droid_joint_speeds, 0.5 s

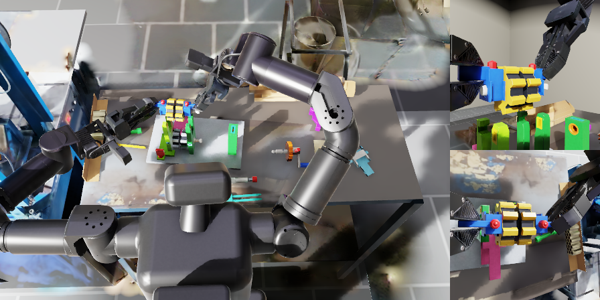R joints 42 -150 -65 -95 -90 47 43, 462 8 268, 6 50 -87, 99 -12 0, 9. L joints -82 88 -89 -122 -11 -18 11, 478 152 262, 62 -78 -1, 0 1 -100, 19. Camera -323 -65 1276, 52 -1 -85, -2 -100 0

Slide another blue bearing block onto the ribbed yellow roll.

[0.05, 0.01, 0.01, -0.02, 0.01, -0.03, -0.05, 1.00, 0.04, -0.03, -0.03, 0.03, -0.06, 0.01, 0.06, 0.96]
